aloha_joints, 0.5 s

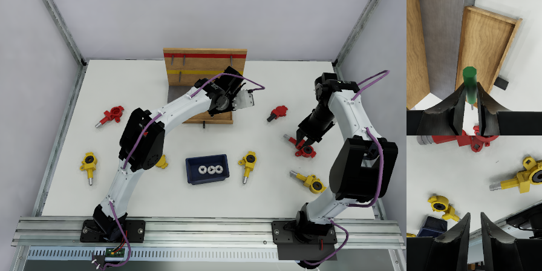R joints -6 94 77 -74 -1 42, 261 -307 125, -1 1 -100, -75 -67 0, 14. L joints -43 130 115 -45 -12 42, 432 -22 96, 49 -18 -85, -87 -18 -46, 15. Camera -174 16 938, 50 0 -87, 1 -100 0
[-0.759, 2.270, 2.014, -0.787, -0.211, 0.736, 0.16, -0.107, 1.637, 1.338, -1.285, -0.015, 0.734, 0.15]

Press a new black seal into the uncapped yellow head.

[-0.788, 2.621, 2.542, -1.106, -0.239, 0.865, 0.00, -0.107, 1.637, 1.338, -1.285, -0.015, 0.734, 0.14]
